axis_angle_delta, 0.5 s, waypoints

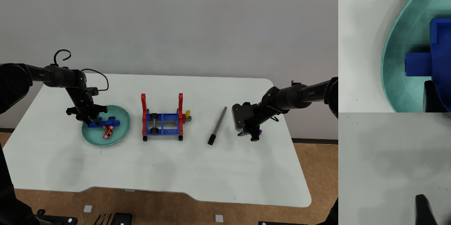R 374 -267 57, 13 15 -98, 99 7 15, 40. L 376 316 50, -11 -2 -99, 13 -99 0, 27. Camera 10 -9 658, 58 3 -82, 6 -100 0

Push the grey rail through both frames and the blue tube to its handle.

right position: -3.1 6.2 0.4; rotation: -0.46 -0.14 0.87 37.2; gripper: 4.1
left position: 0.0 0.0 0.0; gripper: 0.0
